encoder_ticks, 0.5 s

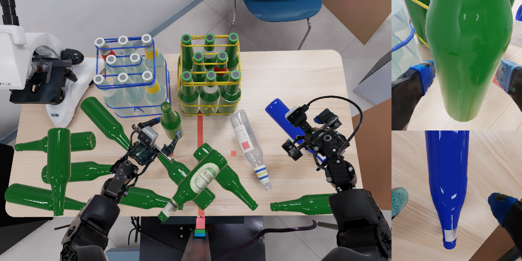R joints 24 48 -31 65 22 28 -44, 342 -324 100, 39 -8 -92, 60 -74 31, 93. L joints -20 -26 44 47 -22 -22 -32, 368 89 108, 74 -65 -20, -66 -75 0, 64. Camera 155 -4 873, 25 2 -97, -1 -100 -2
2321,2593,1700,2784,2300,2363,1550,93,1825,1747,2550,2585,1800,1793,1685,64

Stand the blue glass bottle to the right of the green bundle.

2321,2593,1700,2784,2300,2363,1550,93,1826,1745,2549,2591,1798,1790,1694,93
